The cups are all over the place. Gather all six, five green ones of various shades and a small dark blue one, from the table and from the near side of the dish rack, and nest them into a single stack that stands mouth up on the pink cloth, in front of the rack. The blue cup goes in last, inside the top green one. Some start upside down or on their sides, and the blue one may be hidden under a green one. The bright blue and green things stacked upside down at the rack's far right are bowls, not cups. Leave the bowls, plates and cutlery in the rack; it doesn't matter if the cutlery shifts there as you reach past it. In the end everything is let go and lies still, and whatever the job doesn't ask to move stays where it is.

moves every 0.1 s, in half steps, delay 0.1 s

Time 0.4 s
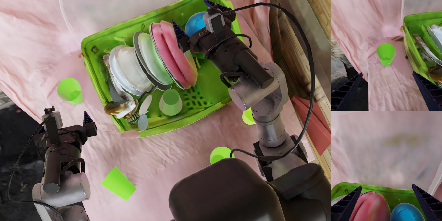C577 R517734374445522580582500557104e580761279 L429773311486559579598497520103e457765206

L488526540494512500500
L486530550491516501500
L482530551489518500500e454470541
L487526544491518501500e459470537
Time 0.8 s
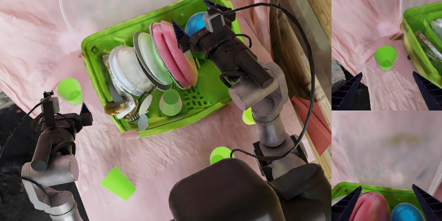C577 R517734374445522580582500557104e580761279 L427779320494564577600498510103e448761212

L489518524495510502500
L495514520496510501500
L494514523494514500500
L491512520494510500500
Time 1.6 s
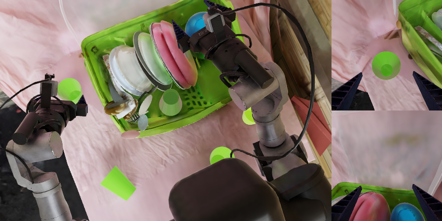C577 R517734374445522580582500557104e580761279 L425785330506570571600499492103e440753222

L494508506497506501500
L497508508496510501500
L495508509496510501500
L495508509497508501500
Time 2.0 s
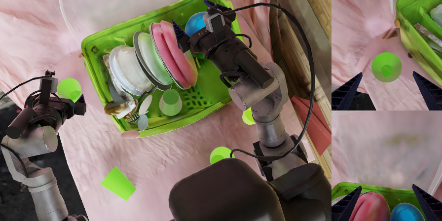C577 R517734374445522580582500557104e580761279 L424786331510572569599500486103e438751225

L497506503
hold
hold
hold
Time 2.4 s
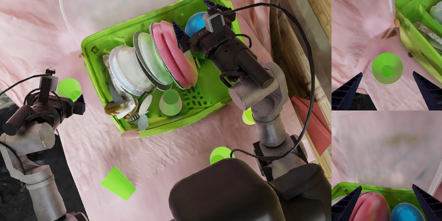C577 R517734374445522580582500557104e580761279 L424787332512572568599500483103e438749227

L500512506497506501500
L502526511498512499500
L502540518498512499500
L503550520498512499500
L509540518499510497500
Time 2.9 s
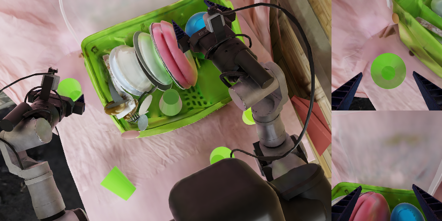C577 R517734374445522580582500557104e580761279 L424793335517573566597500475103e437748229

L504528512
L502514507500502500460
L503506503500502500460
L502500501500500500470
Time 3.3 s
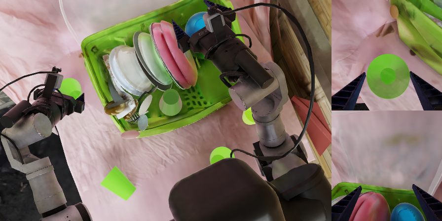C577 R517734374445522580582500557104e580761279 L424798337520573565596500472083e438746233

L502500501500500500485
L502488501500500500485
L502476501500500500485
L503460491499508502490
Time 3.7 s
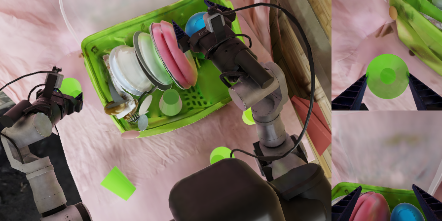C577 R517734374445522580582500557104e580761279 L425797337520573565596499472075e438746233

L505452479497516501490
L517446457497520501490
L530444439499520504490
L536458434499516504490
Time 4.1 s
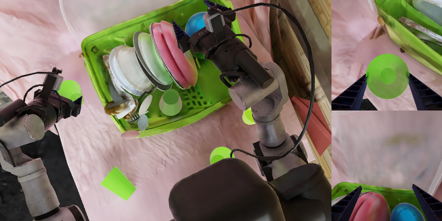C577 R517734374445522580582500557104e580761279 L428787330527575561592499461075e435745230

L536468441499514502490
L537472443499512502490
L521482465499506502490
L523482466500508500490
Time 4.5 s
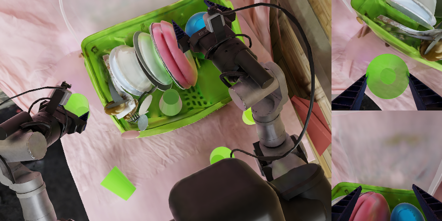C577 R517734374445522580582500557104e580761279 L436781318531576557588500452075e433748221

L532478452498510499490
L539476444499512502490
L525484466499508502490
L525486466499508502490
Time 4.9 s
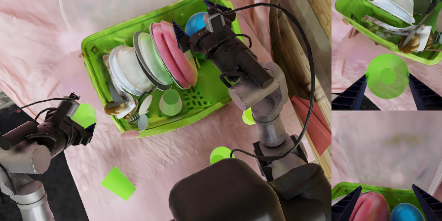C577 R517734374445522580582500557104e580761279 L442777309535576554584499446075e432749216

L535480455499510502490e479488465
L543476445499512502490e473484456
L525488464499508502490
L528488468497510501490
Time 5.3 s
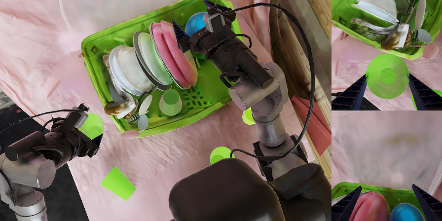C577 R517734374445522580582500557104e580761279 L449773301538577551580500440075e429747210

L539480456497512501490
L547474451499512502490e475478468
L528484470499506502490e472472471
L530486468499508504490
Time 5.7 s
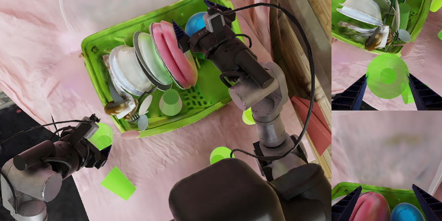C577 R517734374445522580582500557104e580761279 L457769293542577548576499435075e427745206

L544478460497512501490
L552472455497514501490
L528482474499508502490e477470486
L531478477501508503490e472464488
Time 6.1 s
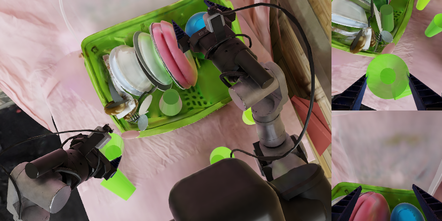C577 R517734374445522580582500557104e580761279 L465765286545579543571498429075e424743204

L543474469499512502490
L557468465499516502490
L563460467497516501490
L573450467499520502490e474448544
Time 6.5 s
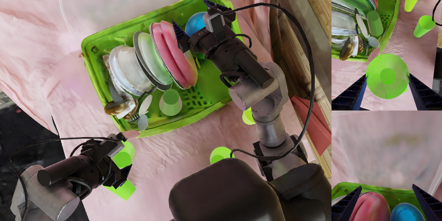C577 R517734374445522580582500557104e580761279 L474760279548579538565498424075e420737206

L576440478499522504490e473432565
L575438486498520506490
L561444501499520504490
L549454507499522502490
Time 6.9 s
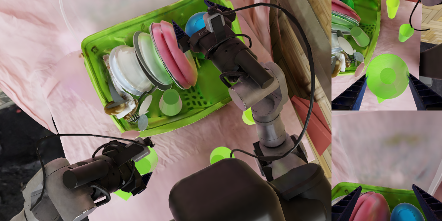C577 R517734374445522580582500557104e580761279 L489748275551581529553497415075e417727218

L523476508499512502490e497460533
L508492503e490472503
hold
hold
